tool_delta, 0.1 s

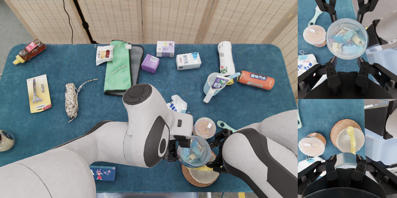R 208 681 64, -36 93 -9, -21 -18 -96, 55. L 96 684 88, 37 90 -24, -21 -17 -96, 55. Camera 834, 0 93 37, 100 0 0

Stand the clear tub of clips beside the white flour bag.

R442502519502499503500 L454499477498500504500
